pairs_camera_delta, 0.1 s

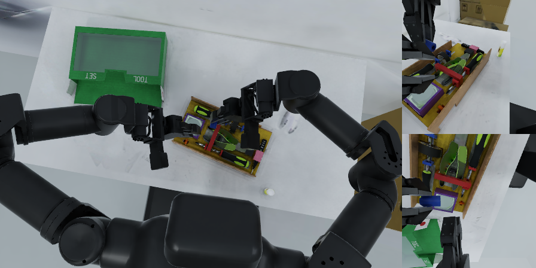R 50 -48 1047, -57 22 80, -82 -15 -55, 20. L -25 -7 1054, 69 12 71, -72 23 66, 28. Camera 1191, 0 -14 -99

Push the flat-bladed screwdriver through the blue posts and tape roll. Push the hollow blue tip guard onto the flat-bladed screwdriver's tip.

R: position x=+25 y=+10 z=+9 rotation rx=-5.5 ry=+5.5 rz=+14.0 grip=-20 | L: position x=-9 y=-10 z=+18 rotation rx=-10.0 ry=-8.9 rz=-9.3 grip=+1
